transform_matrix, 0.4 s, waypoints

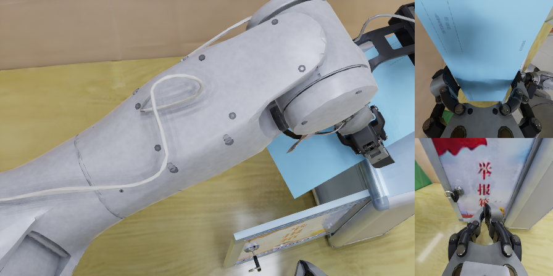R 304 -132 124, 96 27 0, 27 -96 0, 0. L 450 -180 322, 15 -38 -91, -92 -40 1, 118. Camera 190 2 1023, 32 -1 -95, -3 -100 0
right matrix: 0.000 0.271 0.963 0.304 -0.004 -0.963 0.271 -0.132 1.000 -0.004 0.001 0.124; gripper: 0.000
left matrix: 0.365 -0.918 0.155 0.450 -0.836 -0.396 -0.380 -0.180 0.411 0.010 -0.912 0.322; gripper: 0.118

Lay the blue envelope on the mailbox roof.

right matrix: 0.000 0.261 0.965 0.305 -0.003 -0.965 0.261 -0.132 1.000 -0.002 0.001 0.124
left matrix: 0.397 -0.905 0.152 0.454 -0.844 -0.425 -0.326 -0.204 0.360 0.002 -0.933 0.309; gripper: 0.111
